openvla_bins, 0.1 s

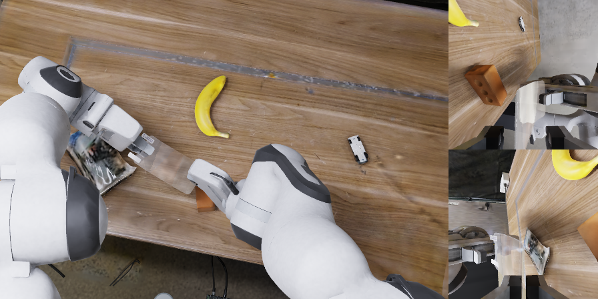R -61 61 1164, -80 -34 50, 32 46 83, 3. L -164 3 1173, 80 57 19, 30 -11 -95, 35. Camera 1285, 0 -30 -95

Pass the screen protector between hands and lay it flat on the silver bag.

128 128 128 128 128 128 0 128 128 128 128 128 128 0
